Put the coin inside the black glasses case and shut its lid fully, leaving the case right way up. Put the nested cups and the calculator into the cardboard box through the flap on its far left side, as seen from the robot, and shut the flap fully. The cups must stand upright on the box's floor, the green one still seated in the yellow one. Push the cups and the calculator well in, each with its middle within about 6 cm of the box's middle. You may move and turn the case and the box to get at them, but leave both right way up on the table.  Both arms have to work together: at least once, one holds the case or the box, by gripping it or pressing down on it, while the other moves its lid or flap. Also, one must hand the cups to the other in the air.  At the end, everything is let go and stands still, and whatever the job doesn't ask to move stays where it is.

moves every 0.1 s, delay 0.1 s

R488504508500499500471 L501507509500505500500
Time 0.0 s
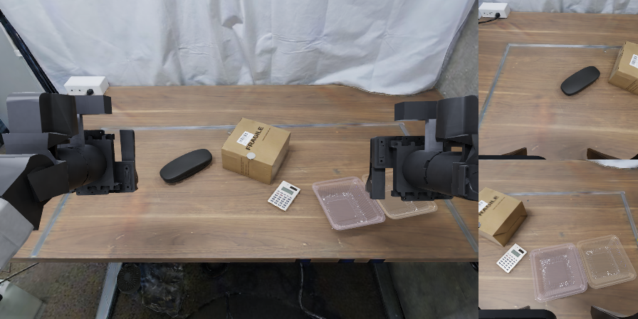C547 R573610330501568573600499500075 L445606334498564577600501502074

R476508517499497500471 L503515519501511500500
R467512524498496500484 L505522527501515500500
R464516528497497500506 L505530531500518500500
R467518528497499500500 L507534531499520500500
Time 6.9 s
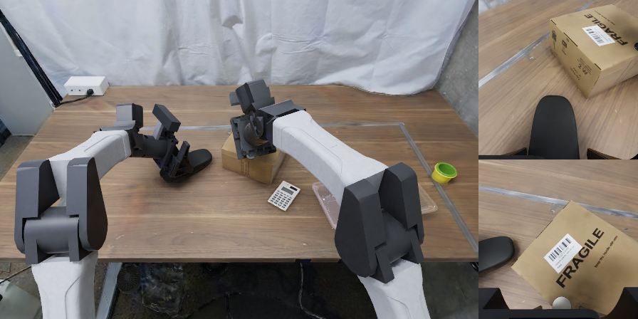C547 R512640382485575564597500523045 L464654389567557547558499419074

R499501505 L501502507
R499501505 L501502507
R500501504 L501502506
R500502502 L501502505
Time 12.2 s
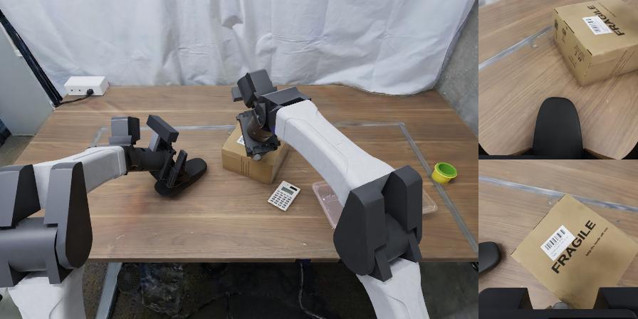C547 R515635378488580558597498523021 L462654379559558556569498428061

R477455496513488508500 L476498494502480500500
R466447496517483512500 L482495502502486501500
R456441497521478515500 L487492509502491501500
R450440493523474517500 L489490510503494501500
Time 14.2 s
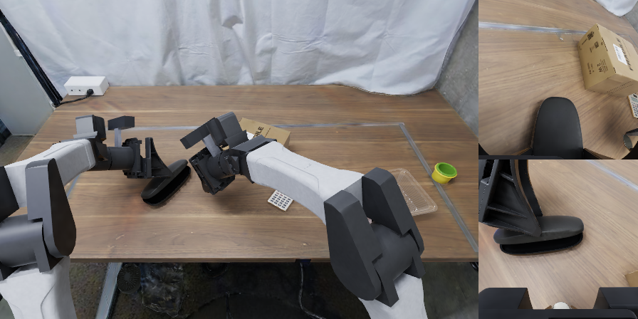C547 R482650364443570542563505577021 L451651376569553550573448455062

R459474536518493515500 L501491508498502487500
R462474532517494514500 L501492509499502489500
R465474529516494513500 L501492509500501490500
R467471527516494513500 L501493509501501492500
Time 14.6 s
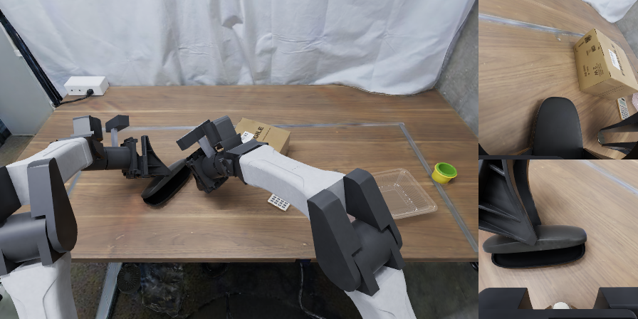C547 R478654368440568542561505579021 L451651376573549547567439458062

R470467525516495512500 L499493510498501487500
R472464524516495512500 L496494512495501482500
R473463524515496512500 L493495513492501478500
R473463523515496512500 L492495510489501475500
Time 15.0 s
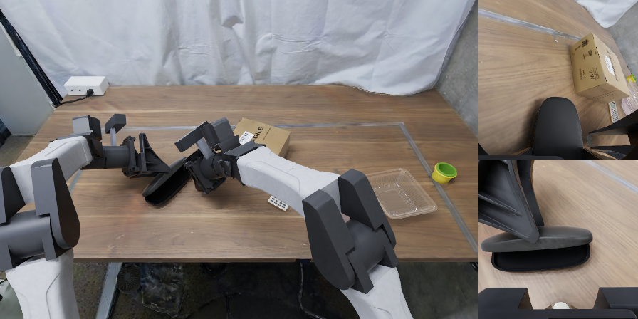C547 R477655369439567542560505580021 L451650378578544544561430462062

R474465522515496512500 L494494507488501474500
R477469520514496511500 L495492506488501474500
R482476517511497509500 L498492503492501480500
R487482514509499507500 L500493502496501486500
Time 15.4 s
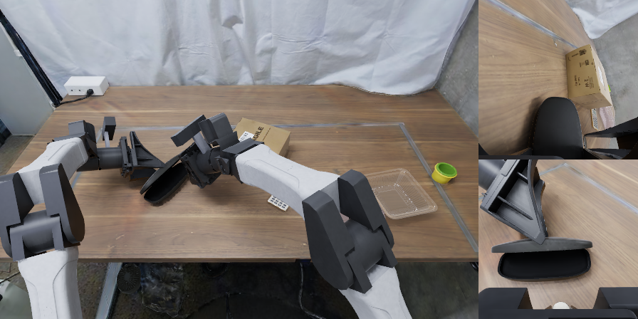C547 R473650372434561544557503582021 L448650380586533540545415473062

R492488511506500505500 L501494502499501492500
R496493507504500503500 L500496504501501495500
R498497504 L499498505502501496500
R500499502 L499498506503501497500
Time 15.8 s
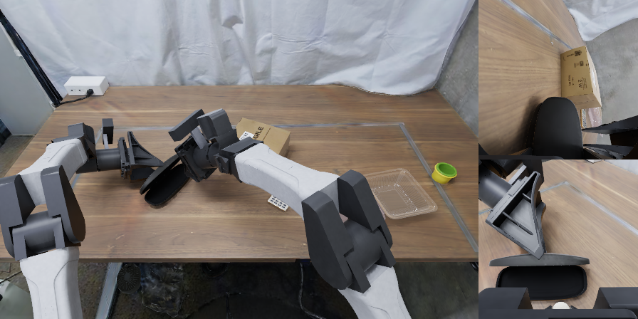C547 R470646375431555547556500583021 L449649379588529538539410478062

L499500506503501498500
L499499504503500499500
R502501500 L498499503
R502501500 L498500502
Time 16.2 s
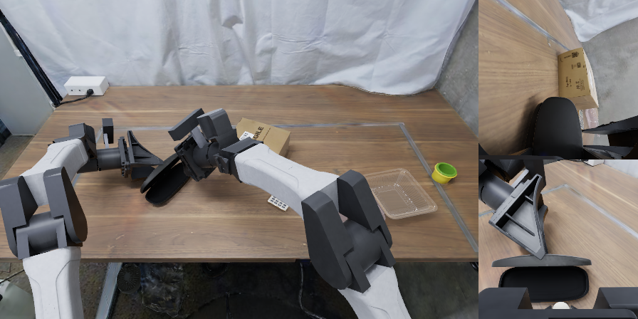C547 R470646375430554547556500583021 L449649380589526538536410477062

R501501500
R501501500
R501501500
hold
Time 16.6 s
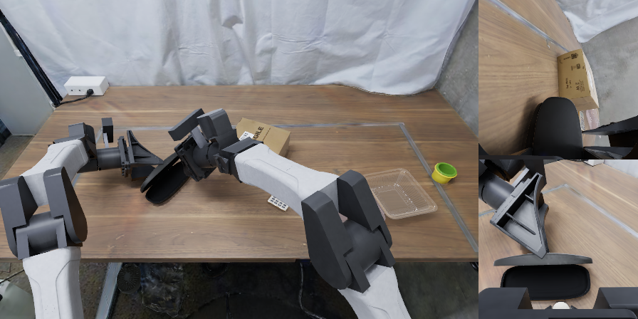C547 R470646375430554547556500583021 L449649381589525539536410475062

hold
hold
L501498500
R502502499 L501498500
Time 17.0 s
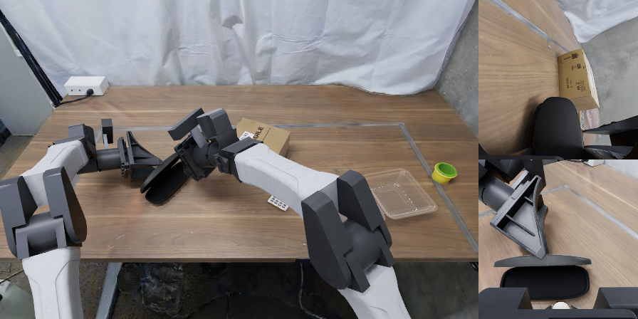C547 R470646375430554548556500583021 L448649381589525539536410475062

R502502499 L501498500
R501502499 L500497500
R501502499 L500497501
R501501499 L500497501
L500497501
L500497501
L500497501
R493506504 L500497501
R486510509 L500497501
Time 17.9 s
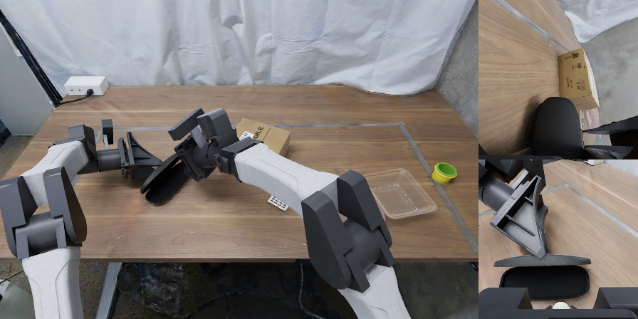C547 R470646375431554547556500583021 L449650380589525539536410476062

R480514514 L500497501
R478515512 L500497501
R483512506 L500497501
R487510503 L500497501
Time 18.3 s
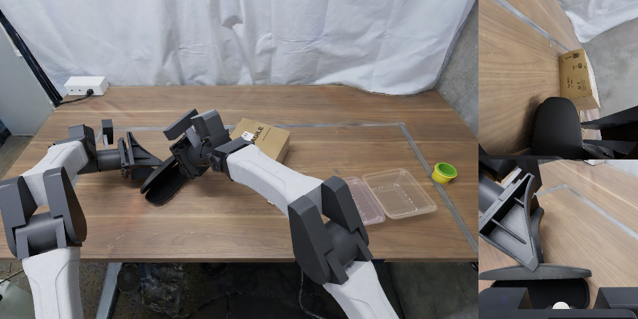C547 R465651380430554547556499583021 L448650380589525539536410476062

R490507503 L500497501
R492506504 L500497501
R494507503 L500498501
R495509501
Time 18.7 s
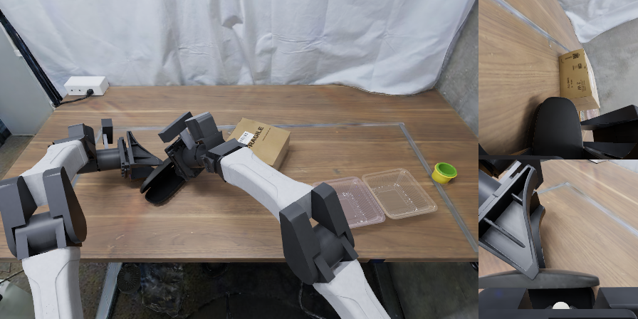C547 R462653381430554547555499583021 L448649380588526539537410476062

R495508500
R495507500
R495506500
R495505501
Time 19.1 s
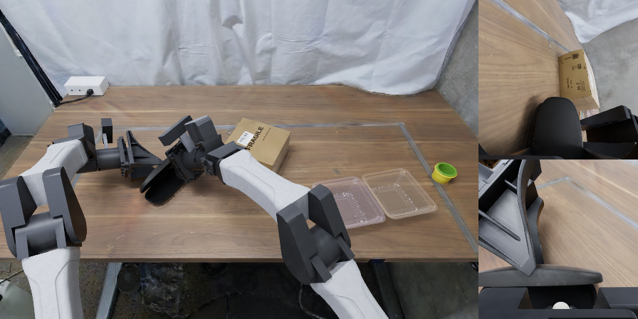C547 R462656382431555546556500583021 L448649380588526539537410476062

R495504501
R495503501
R495500501
R495498501
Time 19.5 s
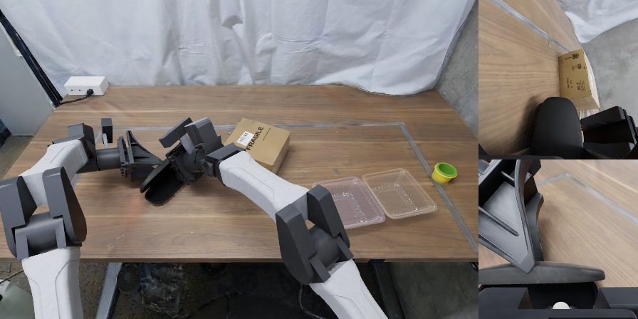C547 R462658381431556546556500583021 L448649380588526539537410476062

R495498502
R496498502
R498499502
R499498502
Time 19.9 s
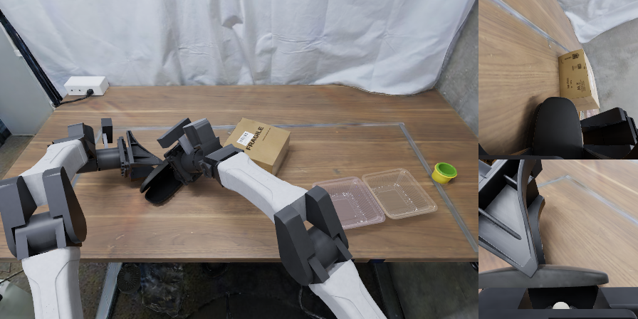C547 R461658381431555547556500583021 L448649380588526539537410476062

R500497502
R500496501
R500498501
hold
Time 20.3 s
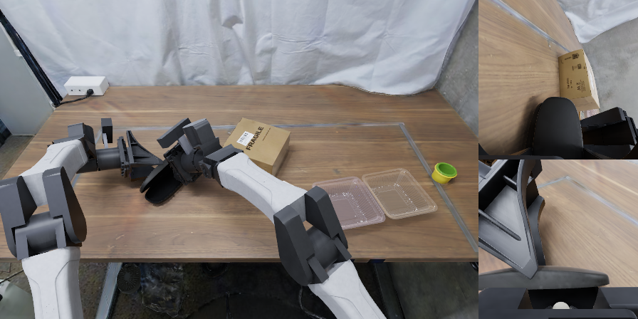C547 R460658382431555547556500583021 L448649381588526539537410476062

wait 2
R501499500500501500514
R501499500500501500514
R501499500500500500510
hold
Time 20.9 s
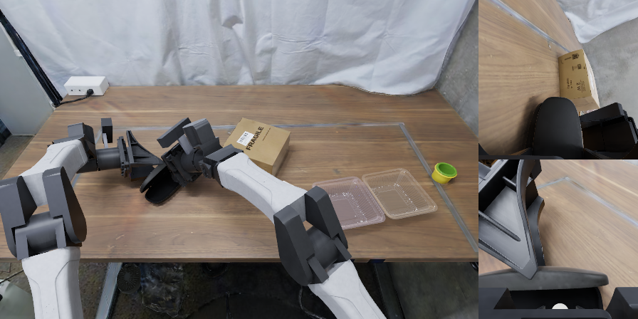C547 R460658382431554547556500583035 L448649381588526539537410476062

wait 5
R503491499
R505482497
R515474491
R525467485
R533460482501505501500
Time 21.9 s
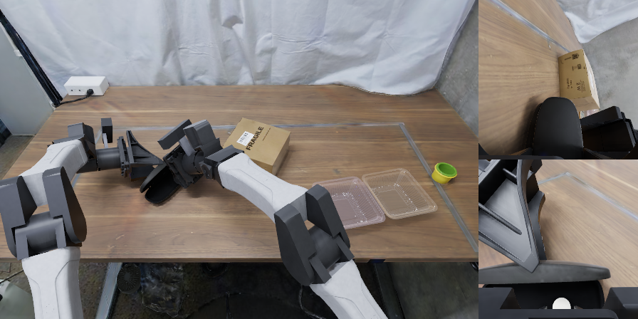C547 R462658379432557546556501583033 L449649381589525539536410476062

R538458486503510502500 L498502500
R530465495504510503500 L498502500
R524474500504515503500 L501503499504500507500
R521480501504520503500 L504504498509500514500
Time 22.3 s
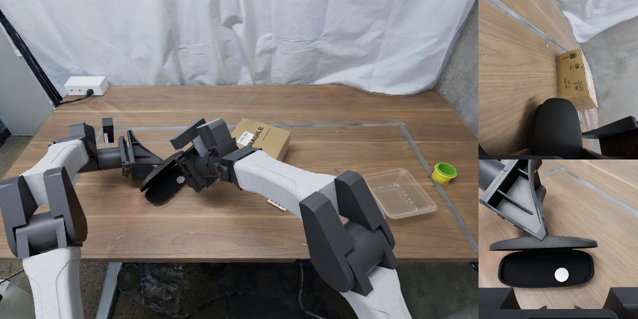C547 R473651372435559549561502579033 L449649380589525538536410475062

R526487496501524502500 L506504497512500519500
R529486497501527503500 L506503498514499523500
R527481498502528503500 L507505500516500524500
R526479498503529504500 L508508501516500525500
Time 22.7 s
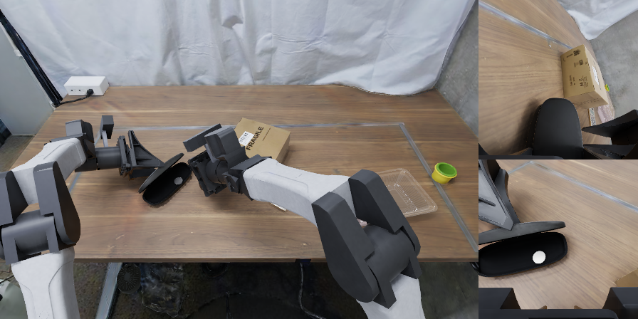C547 R483653369449561561577502563033 L449648378584534542549419467062

R526479497503529504500 L507510502516500525500
R528481496503529503500 L506511502516500525500
R529484496502529503500 L505512503516500525500
R530485495502529503500 L504512503516500525500
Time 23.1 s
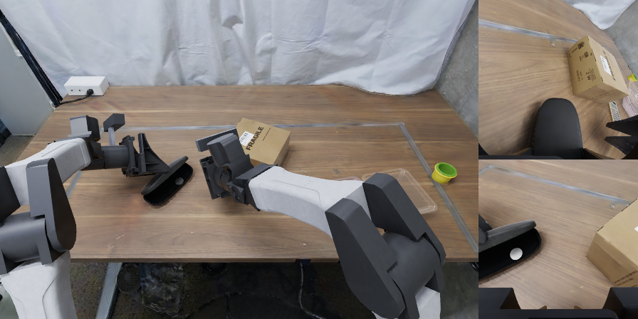C547 R491652366467561572591501540033 L452649377575545548565438456062

R531487493501529502500 L503511503516499525500
R532489491500529502500 L503511503516499525500
R533491489499529501500 L502510504516499524500
R535493487498529501500 L502509505517499524500
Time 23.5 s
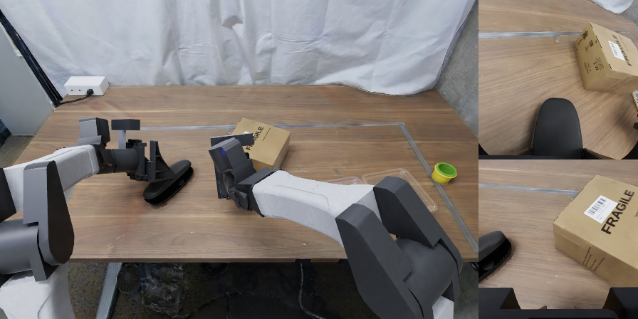C547 R500651365488561579599502514033 L453651376564553555576462448062

R537495486498529500500 L501509505517499525500
R538495485498530500500 L501508504517499525500
R538496484497530499500 L501508505513499520500
R539495484497530499500 L499507506510500514500
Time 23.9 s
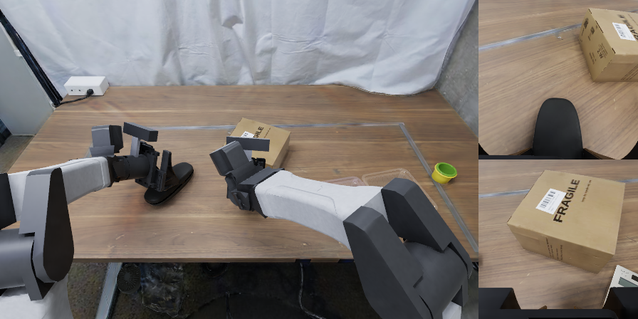C547 R509651362509562578599502486033 L455654375552557563582487444062

R529493488498522499500 L497505507507499509500
R525489491500520500500 L497505504504499506500
R521487494501518501500 L499505501502500504500
R520486494501518501500 L501505499
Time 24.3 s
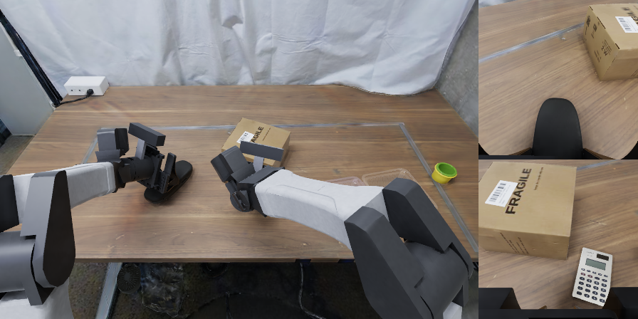C547 R518654357527565571594499465033 L454654377547557568583498444062

R515486497502514501500 L503505498
R515488498502512501500 L503505498
R515490498501511501500 L503505497
R514490498501511500500 L503505497
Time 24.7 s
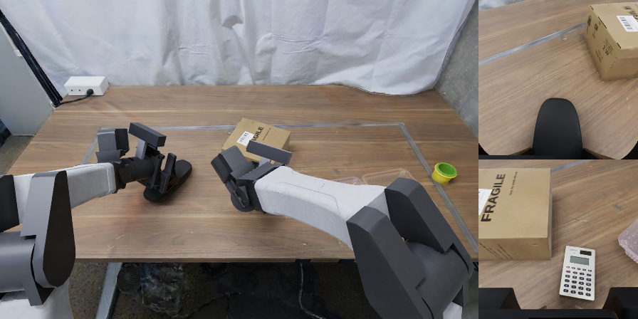C547 R521653355535565568589499454033 L454654377546556568583500444062

R514489499501511500500 L502505497
R512490500501510500500 L502505497
R513492499500510500500 L502505497
R512495499500508500500 L502505497
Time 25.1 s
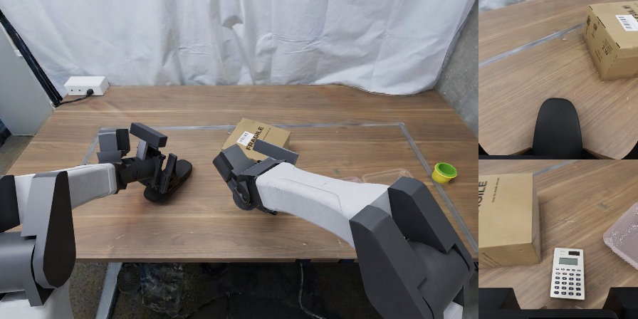C547 R524651354541565564584500446033 L454654377546556569583502444062

R509496500500506500500 L501505497
R506497500500504499500 L501505497
R503496501 L501505497
R502496502 L501505497
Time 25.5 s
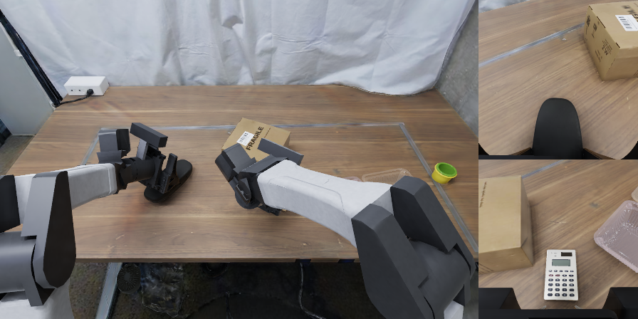C547 R526651353544565562582500442033 L454654377546556569583502444062

R502496503 L501504497
R501498502 L501504497
R502501501 L501504497
R502503500 L501504497
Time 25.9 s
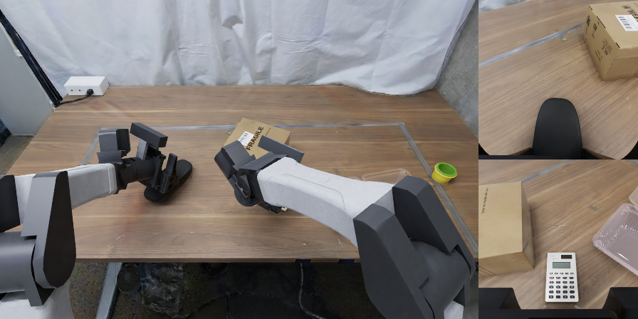C547 R526649353545564562581501441033 L454654377546556569583502444062

R501503500 L501504497
R501502500 L501504497
L501504497
L501504497
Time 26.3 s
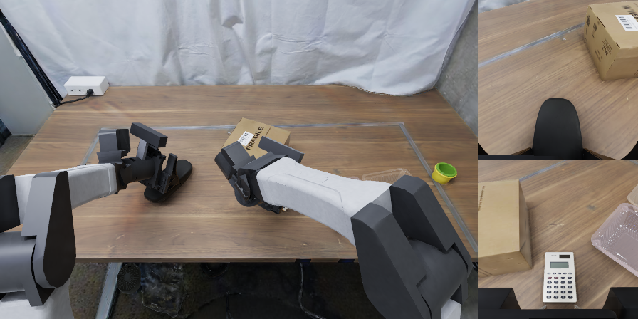C547 R527650353546564561581499441033 L454654377546556569583502444062

L501504497
L501504497
L501504497
L501504497
R504508507500500501534 L501504497498500499514
R509516515500500500534 L501504497498500499513
R513523520500499500522 L500503498498500500510
R513528520 L498495506
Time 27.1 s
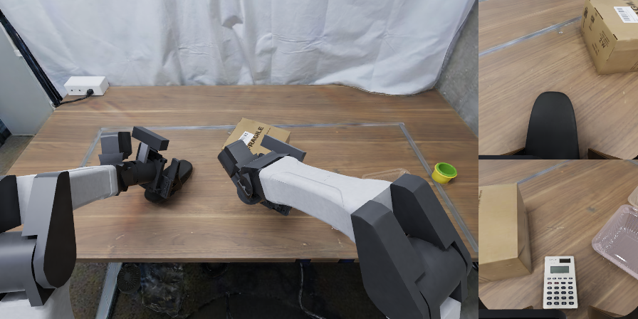C547 R529651356546564562580500440068 L455657374546560566582499443075

R507526513 L493477508505499500500
R501522508499497501500 L490463506506499500500
R497519504499496502500 L488451503506499500500
R496518503499497502500 L489438501507499500500
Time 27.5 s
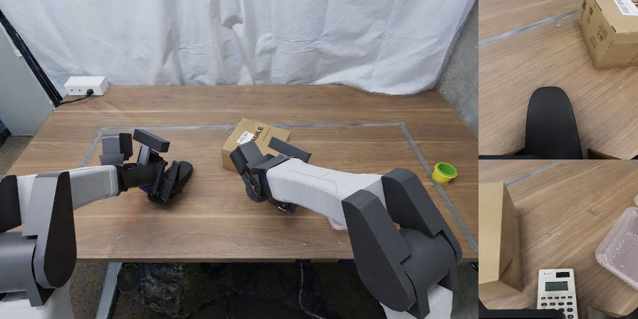C547 R533657361548563561579500439068 L455658372547562563582496443074

R497515500498497502500 L493435509510503498500
R497513499498497501500 L498439516512508497500
R497510497497497501500 L508458525513514494500
R497509497497498501500 L517476528512518492500
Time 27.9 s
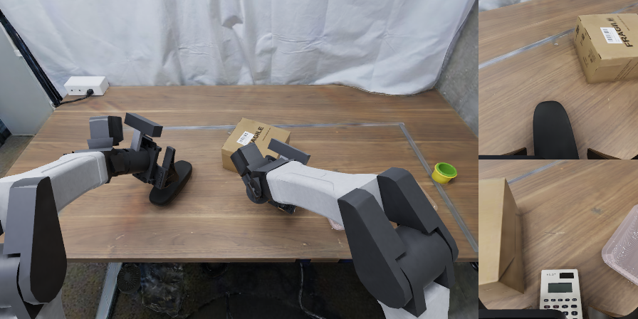C547 R533659362547563562580501439068 L455644374551557564580496440074

R497509496497498501500 L522491532512521491500
R497509496497498501500 L524502532510522490500
R498508497 L525499533512523490500
R499506497 L525492535515523490500
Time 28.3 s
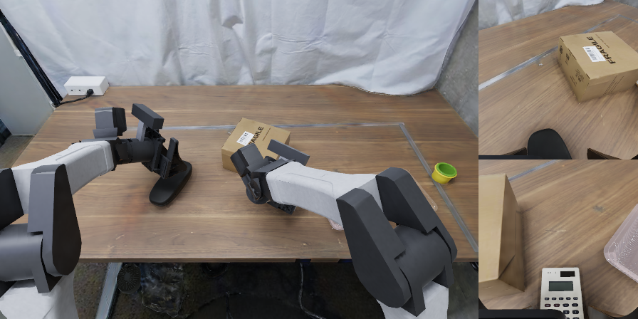C547 R533660362546564562580501440068 L462645383567548557567493427074

R500504498 L518484525514517493500
R500502499 L518484522513516493500
L518486520512515493500
L517488523512515494500
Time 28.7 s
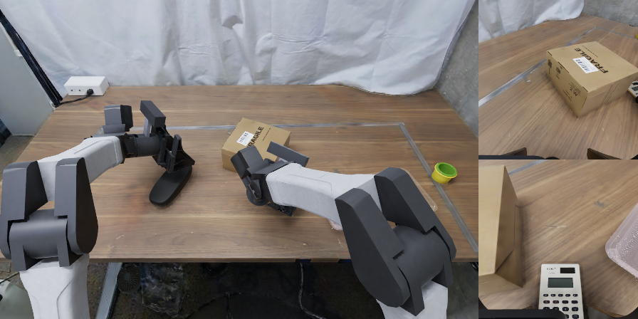C547 R532662361545565561581500441068 L467645390579537548554493416074

L512492515509511496500
L510493511507510496500
L509492511507509496500
L508491514508509496500
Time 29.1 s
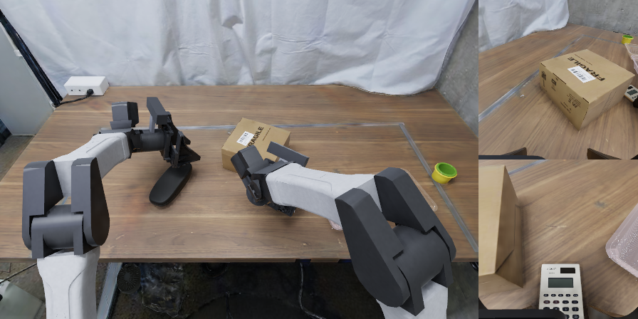C547 R532662361545565561581500441068 L471646395586531541545495411074

L508493512507508497500
L508494509506507497500
L507494509506507498500
L507493509506507498500
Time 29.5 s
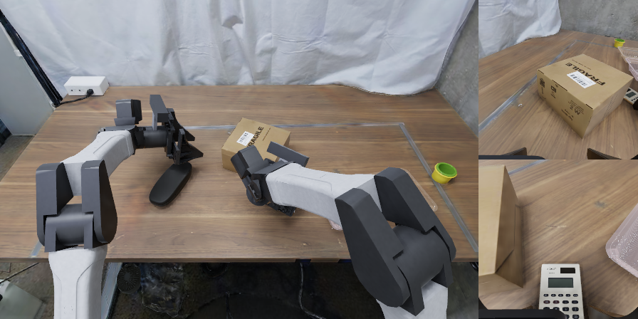C547 R532662361545565561581500441068 L473646398589526536539496408074

L505493509506505498500
L503494505505504498500
L501494503505503499500
L500494504505502500500
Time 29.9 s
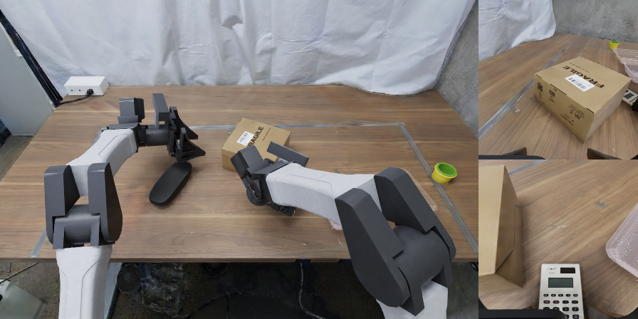C547 R532662361545565561581500441068 L475646399591524533535496406074

L499493505505501500500
L499493506505501500500
L499493505505501500500
L499495504504500500500
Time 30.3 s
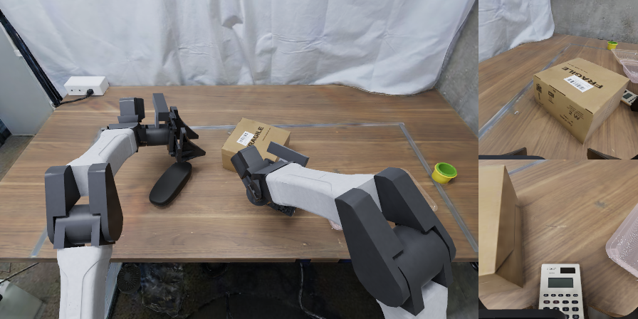C547 R532662361545565561581500441068 L475645399592523532534497406074

L499498502
L499499502
hold
hold
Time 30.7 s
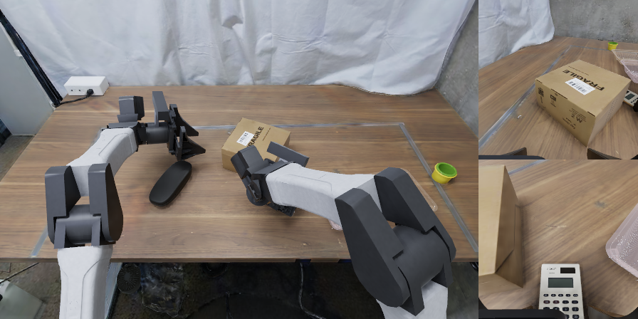C547 R532662361545565561581500441068 L475644400592522533533501406074

hold
hold
L499498499
L499497500
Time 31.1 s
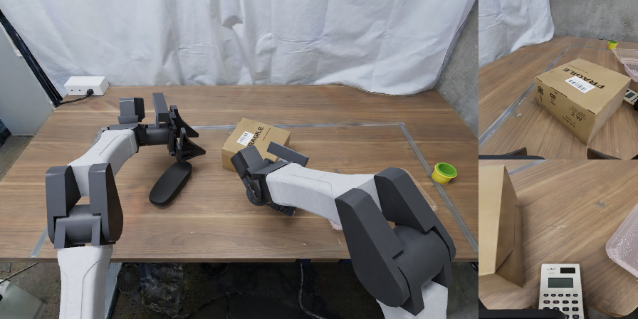C547 R532662361545565561581500441068 L475645400592523533533500406074

L499496500
L499496500
L499496501
L499496501
L499496501
L500496501
L500496501
L500496501
L499497501
L499497501
R500499500500500500495 L500496501
R500499500501500500495 L500497500
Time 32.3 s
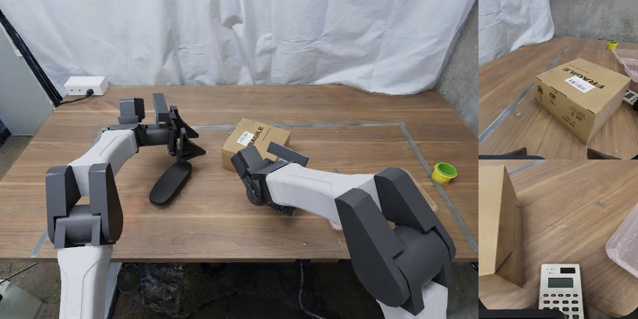C547 R532662361545565561581500441066 L475645400592523532534499406074

R500499500501500500490 L500497501
R500500500500500500490 L499497501
R500500500500500500490 L500497500
R500500499500500500490
